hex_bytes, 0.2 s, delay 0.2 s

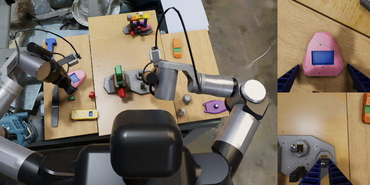R 82 1004 427, -8 87 48, 99 0 16, 15. L -290 1043 423, 28 94 20, 58 0 -82, 102. Camera 1063, 1 94 33, 100 -1 0

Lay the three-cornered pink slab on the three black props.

7F37FE824800800800FE68037FC7F77FE7F97E6155
